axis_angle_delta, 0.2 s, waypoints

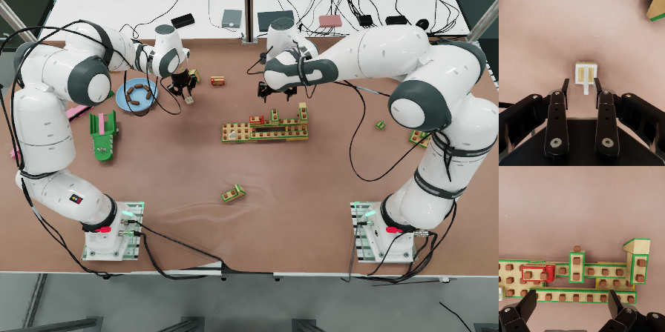R 449 -114 168, 0 0 -100, 6 -100 0, 88. L 573 291 57, 0 1 -100, 54 -84 -1, 32. Camera -268 -27 1087, 42 2 -91, 0 -100 -2

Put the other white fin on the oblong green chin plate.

right position: 0.0 0.0 0.0; gripper: 8.8
left position: 0.7 -0.5 -2.6; rotation: -0.78 0.05 0.62 0.8; gripper: 3.2
